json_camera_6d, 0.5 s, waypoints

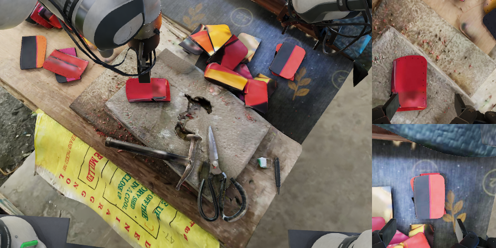R 302 -224 909, -3 37 93, 85 49 -17, 88. L -102 -149 881, -4 36 93, -2 -93 36, 85. Camera 876, 4 -37 -93
{"right": {"position": [0.302, -0.224, 0.909], "rotation": [0.522, -0.786, 0.331, 0.852, 0.494, -0.172], "gripper": 0.088}, "left": {"position": [-0.102, -0.149, 0.881], "rotation": [-0.999, 0.005, -0.049, -0.022, -0.932, 0.361], "gripper": 0.085}}

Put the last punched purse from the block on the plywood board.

{"right": {"position": [0.302, -0.224, 0.909], "rotation": [0.522, -0.786, 0.330, 0.852, 0.494, -0.173], "gripper": 0.089}, "left": {"position": [-0.104, -0.102, 0.898], "rotation": [-0.999, 0.000, -0.038, -0.014, -0.933, 0.361], "gripper": 0.086}}
